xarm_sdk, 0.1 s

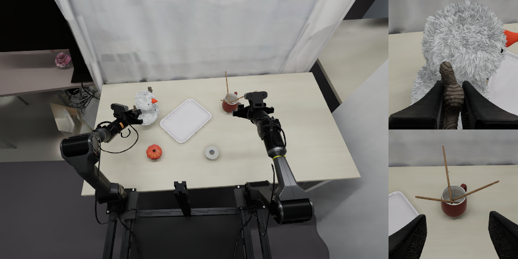R 323 -281 306, 84 5 -55, 6 -100 0, 63. L 419 244 145, 81 -43 -40, -40 -90 15, 17. Camera -187 -41 1041, 48 -1 -88, -4 -100 -1
right.set_servo_cartesian([323.4, -280.6, 306.4, -179.6, -56.9, 2.8])
right.set_gripper_position(535)
left.set_servo_cartesian([419.1, 243.7, 145.4, 159.4, -64.5, -5.4])
left.set_gripper_position(145)

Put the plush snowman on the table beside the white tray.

right.set_gripper_position(530)
left.set_servo_cartesian([419.4, 270.3, 153.7, 158.7, -66.5, -1.9])
left.set_gripper_position(0)
